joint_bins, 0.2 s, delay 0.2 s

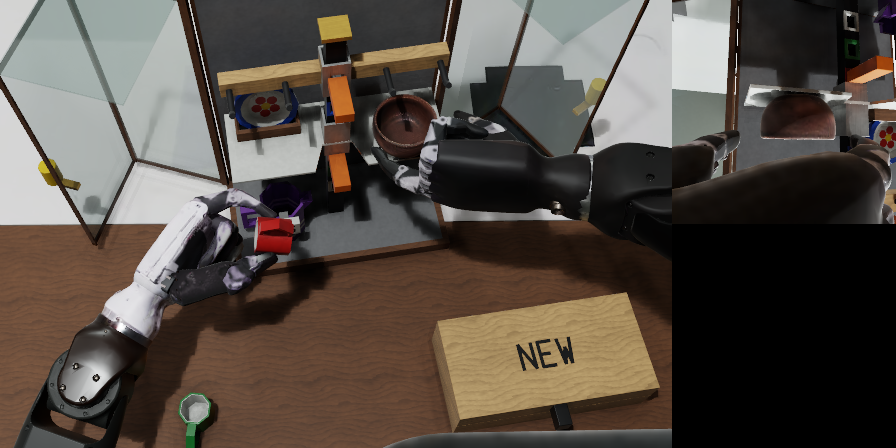R joints -73 -44 77 13 -98 -2 -35, 539 -29 205, 79 36 -50, -42 91 -1, 80, tips -25 74 167, -26 170 168, -36 102 114, -47 103 106, -63 105 95. L joints -18 27 -16 -3 -27 1 -10, 445 121 169, -2 -99 15, 95 3 32, 30, tips 15 104 154, 13 160 153, 27 113 100, 43 111 100, 65 111 101. Camera 97 54 858, 46 0 -89, 1 -100 0

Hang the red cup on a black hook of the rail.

128 128 128 128 128 128 128 245 128 128 128 128 128 128 128 128 128 128 128 128 128 128 128 118 122 141 117 106 163 153 45 128 128 128 128 128 128 128 128 128 128 128 128 128 128 128
